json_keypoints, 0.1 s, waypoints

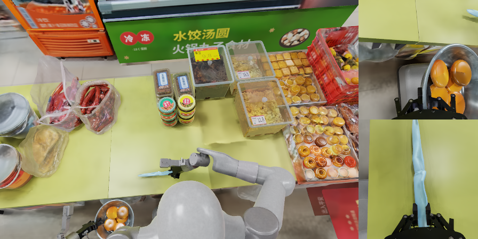R 313 68 28, 0 58 -81, 100 0 0, 13. L 99 438 41, 49 -44 -75, -2 -86 50, 6. Camera 35 27 1226, 45 -2 -89, -7 -100 -1
{"right": {"points": [312.8, -1.8, 125.2, 296.7, 68.2, 27.8, 329.4, 68.1, 27.8]}, "left": {"points": [40.6, 491.5, 131.5, 99.2, 427.0, 48.0, 99.6, 449.4, 35.0]}}

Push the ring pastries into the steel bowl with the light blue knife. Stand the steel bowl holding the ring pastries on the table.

{"right": {"points": [317.8, -9.7, 114.6, 308.2, 59.8, 16.8, 328.2, 59.7, 16.8]}, "left": {"points": [114.6, 498.5, 162.0, 172.0, 437.5, 75.6, 172.5, 455.0, 65.8]}}
